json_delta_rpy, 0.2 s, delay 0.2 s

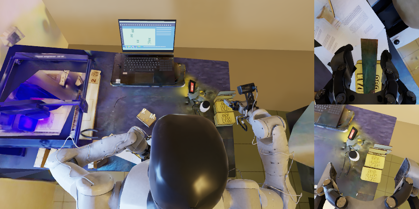R 455 -337 290, 79 23 -57, 28 -96 -1, 120. L 171 61 53, -27 -42 -87, -83 55 -1, 51. Camera 32 51 1195, 38 0 -93, 3 -100 1

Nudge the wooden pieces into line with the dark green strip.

{"left": {"position": {"x": -0.1, "y": -0.5, "z": -2.3}, "rotation": {"roll": 0.0, "pitch": 0.1, "yaw": -0.1}}}
